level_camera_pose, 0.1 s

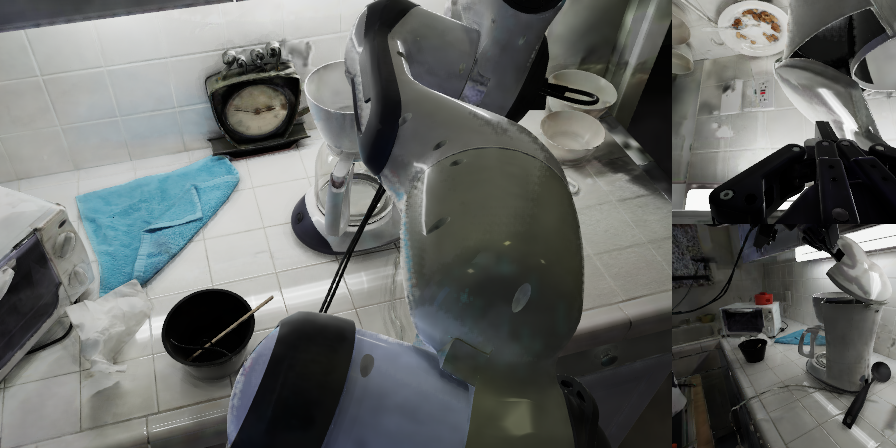R 156 493 798, -2 66 75, -100 -1 -3, 0. Camera 908, 0 73 68, 100 0 0
R539623450498566575400499497000

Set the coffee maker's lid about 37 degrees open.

R538624454496567574400500495000
